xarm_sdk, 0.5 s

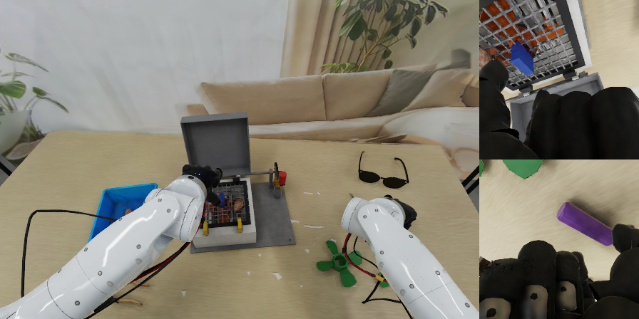R 463 -379 45, 29 8 -95, -28 96 0, 39, tips -23 -106 223, -16 -165 199, -1 -115 125, 6 -114 112, 16 -123 108. L 495 84 140, 10 -37 -93, 98 22 1, 43, tips -16 119 210, -1 169 197, 0 121 121, 2 119 99, 18 123 95. Camera 87 -23 721, 68 5 -74, 1 -100 -5
right.set_servo_cartesian([462.7, -379.2, 44.9, -180.0, 17.7, -164.0])
right.set_gripper_position(350)
right.move_thumb(-22.8, -105.6, 223.3)
right.move_index(-16.2, -164.6, 198.9)
right.move_middle(-1.3, -115.2, 124.8)
right.move_ring(6.1, -114.2, 111.6)
right.move_little(15.5, -123.2, 108.5)
left.set_servo_cartesian([495.2, 84.0, 139.6, 179.1, 22.1, 102.2])
left.set_gripper_position(367)
left.move_thumb(-15.5, 118.7, 209.8)
left.move_index(-1.4, 168.6, 197.3)
left.move_middle(-0.2, 121.4, 120.8)
left.move_ring(1.9, 118.6, 98.9)
left.move_little(18.5, 122.5, 95.4)

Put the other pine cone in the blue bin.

right.set_servo_cartesian([462.7, -378.9, 44.9, -180.0, 17.7, -163.9])
right.set_gripper_position(384)
right.move_thumb(-22.5, -105.8, 223.3)
right.move_index(-16.1, -164.4, 198.9)
left.set_servo_cartesian([490.1, 19.7, 134.9, 180.2, 24.9, 110.4])
left.set_gripper_position(397)
